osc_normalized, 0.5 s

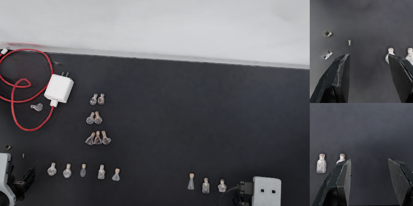R 166 -208 66, 61 1 -79, 1 -100 0, 44. L 161 286 68, 62 1 -79, 3 -100 1, 45. Camera 135 -12 763, 28 3 -96, 10 -100 0

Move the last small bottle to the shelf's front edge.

done
